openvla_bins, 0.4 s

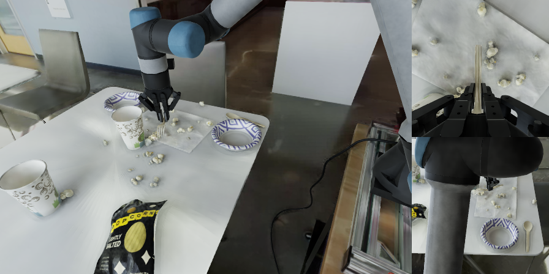R -135 -68 734, 5 79 62, 100 -3 -3, 9. Camera 457, -4 -79 -62

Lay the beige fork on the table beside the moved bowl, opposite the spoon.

133 131 123 127 120 122 0
